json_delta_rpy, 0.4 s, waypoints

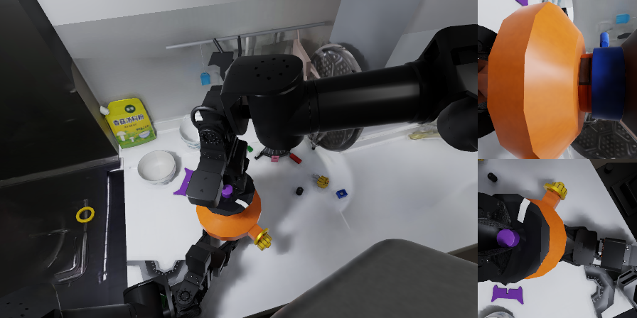R 429 31 214, 0 0 -100, 47 88 0, 27. L 431 29 43, 78 -59 -20, -61 -80 0, 46. Camera 143 81 766, 54 -15 -83, -26 -97 0

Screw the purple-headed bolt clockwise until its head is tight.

{"right": {"position": {"x": -0.9, "y": -0.2, "z": 0.6}, "rotation": {"roll": 0.0, "pitch": 0.1, "yaw": -18.9}, "grip": 0.00}, "left": {"position": {"x": -0.3, "y": -0.5, "z": -0.1}, "rotation": {"roll": 0.0, "pitch": 0.0, "yaw": -0.1}, "grip": 0.00}}
